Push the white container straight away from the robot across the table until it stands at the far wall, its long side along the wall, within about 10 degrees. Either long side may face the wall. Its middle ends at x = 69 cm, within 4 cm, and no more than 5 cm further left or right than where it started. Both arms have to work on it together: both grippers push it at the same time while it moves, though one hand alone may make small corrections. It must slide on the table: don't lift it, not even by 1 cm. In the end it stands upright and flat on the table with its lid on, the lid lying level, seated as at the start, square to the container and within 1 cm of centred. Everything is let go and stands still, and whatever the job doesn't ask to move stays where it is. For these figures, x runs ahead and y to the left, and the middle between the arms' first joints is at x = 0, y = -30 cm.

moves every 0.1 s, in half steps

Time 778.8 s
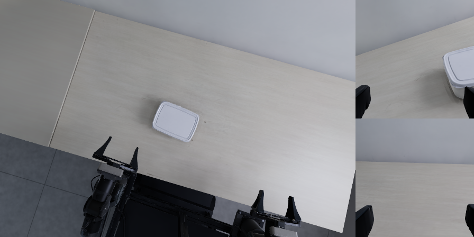C585 R593674197521519596598499479100 L456678243531526592588530462100

R494502506497496499460 L503504501498500501460
R487504511494492500460 L504506501496502499460
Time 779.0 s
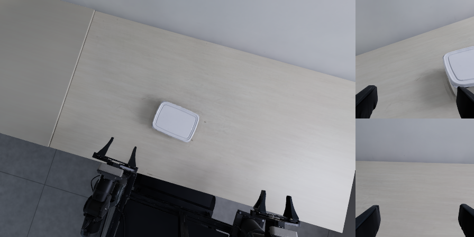C585 R593675197520520596598499480076 L456678243531526592587530462075

R473508525489484500460 L509512501490504501460
R459508534485476501460 L514518503483506500460
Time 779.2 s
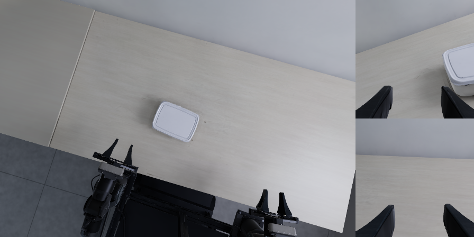C585 R591677199516525595599499484044 L456680243531529591587530461044

R444508546484468504460 L518524504481508500460
R433506551484466504465 L523522505480510499466
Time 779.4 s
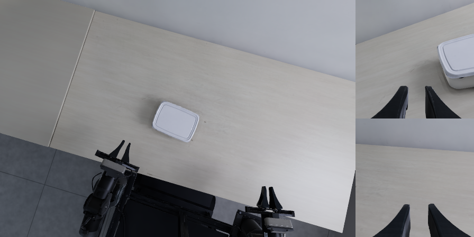C585 R586680202506532594600499493011 L457683243532535588586528457011

R422508560485464505481 L524522506480510499481
R412512563486464507500 L526524508478510499500
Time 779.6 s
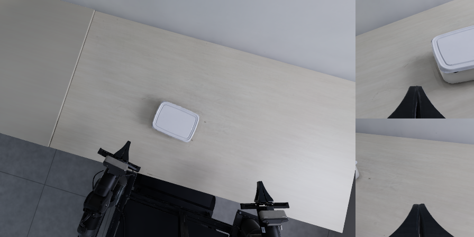C585 R579682206495539592600501504000 L459686243534542584584527452000

R402516565486466507500 L526524508480508499500
R396520565487468505500 L528524507480508499500
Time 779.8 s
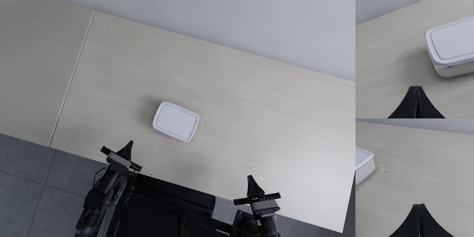C585 R571685211484545588599504515000 L461689243536547580582524448000

R393526562487474500500 L531526508480506497500
R391530558489478500500 L530530506478506497500
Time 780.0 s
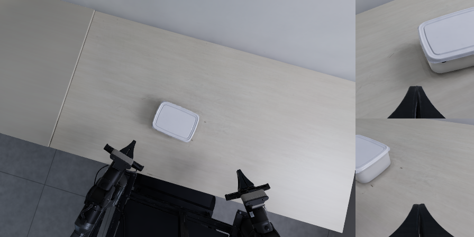C585 R562688215477549584597506523000 L463692243538553576581521445000

R391532552492482496500 L532530506480506497500
R385534548494484496500 L534532505480506499500
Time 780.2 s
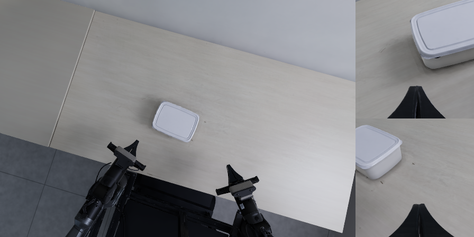C585 R553693219473554580596506529000 L465695243539558571579518441000

R383538542497486492500 L534534505480506499500
R384538539497488492500 L534536505478504499500
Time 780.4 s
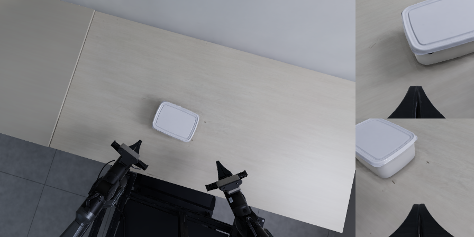C585 R543697222471557577594505533000 L468699243540563566577515438000

R385540535499488492500 L535536502478504499500
R384542531500490494500 L537536504478504499500
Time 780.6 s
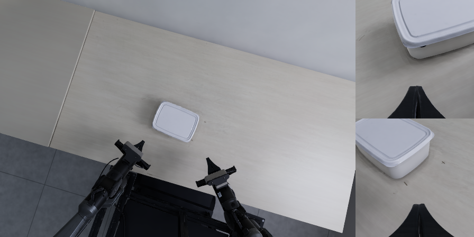C585 R534701224469559575593503536000 L470703242540569561576512436000

R383544529500492494500 L540534505480504497500
R382546527500492494500 L541534507480506497500
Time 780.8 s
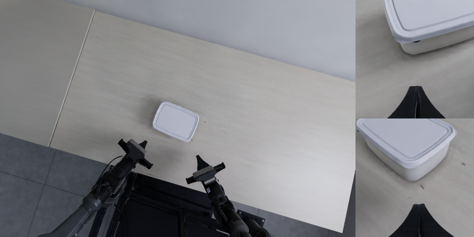C585 R524705226469560574592501538000 L472707242539573556576508436000

R395542527500494494500 L540532505482508498500
R405538526499496496500 L540528505484508497500
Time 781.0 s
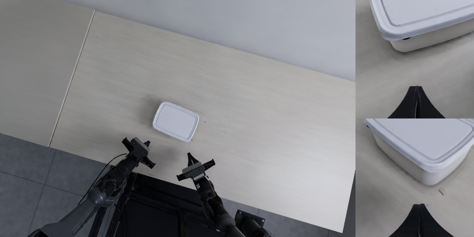C585 R515709229469561573592500540000 L474710241540577550574505433000

R423528523 L532522506489504498500
R438524518497496499500 L528518507490502497500
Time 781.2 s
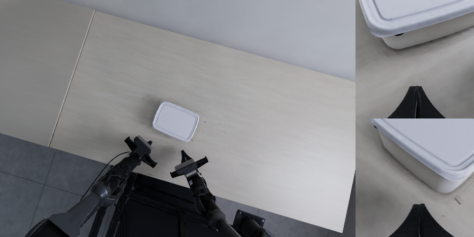C585 R510712231469561573592500540000 L476713241540579546573502432000

R457518511 L524512506495502498500
R469514507 L520506508
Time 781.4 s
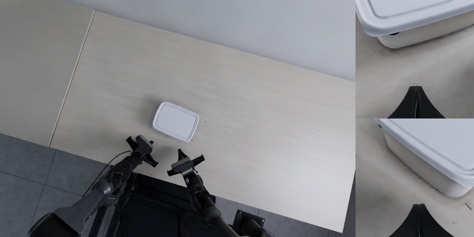C585 R507713232468562572591500540000 L477714241540580544573501432000

R480508503 L515500507
R487504500 L512496509
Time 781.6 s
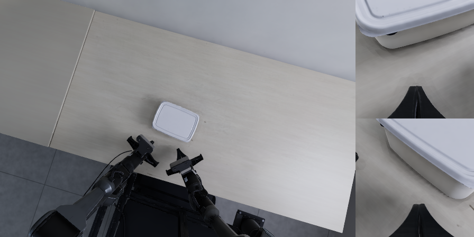C585 R506714232468562572591500540000 L477715241540580544573501432000

R491502499 L511496507
R491500499 L511496507
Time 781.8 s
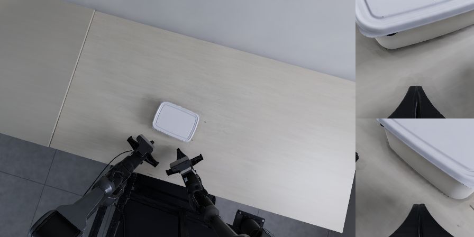C585 R506714232468562572591500540000 L478715241540580544573501432000

R491500499 L509496507
R491500499 L506496506
